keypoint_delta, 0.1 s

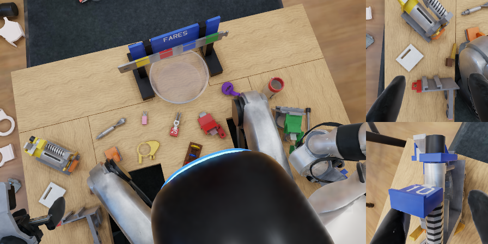R 359 702 39, 63 77 -9, -67 48 -56, 54. L -291 598 -45, -6 86 50, 97 -7 24, 71. Camera 942, 0 97 22, 100 0 0

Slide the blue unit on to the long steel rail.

R514507492504494489511491493 L500500500496500499504500501
